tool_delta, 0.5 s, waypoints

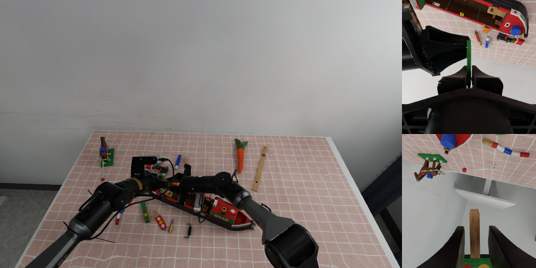R -123 684 417, -87 41 26, -16 26 -95, 21. L -149 631 411, 33 67 66, -94 25 22, 6. Camera 890, 0 71 70, 100 0 0

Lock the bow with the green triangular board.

R495487464501498477499 L499500499500500500494
